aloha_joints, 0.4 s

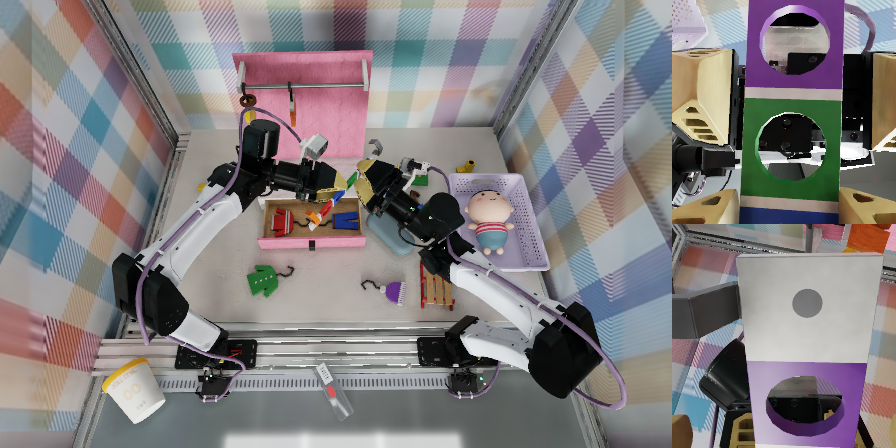R joints 35 64 41 35 -16 84, 289 -51 372, 62 76 21, 26 5 -96, 78. L joints -28 88 83 -22 69 -50, 261 -10 360, -17 -97 -16, -24 -12 96, 37. Camera -161 1 954, 50 0 -87, -1 -100 -1
[-0.488, 1.539, 1.443, -0.389, 1.213, -0.876, 0.39, 0.612, 1.110, 0.719, 0.616, -0.285, 1.467, 0.83]

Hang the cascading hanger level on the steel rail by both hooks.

[-0.488, 1.539, 1.443, -0.389, 1.213, -0.876, 0.00, 0.613, 1.112, 0.719, 0.603, -0.287, 1.457, 0.83]
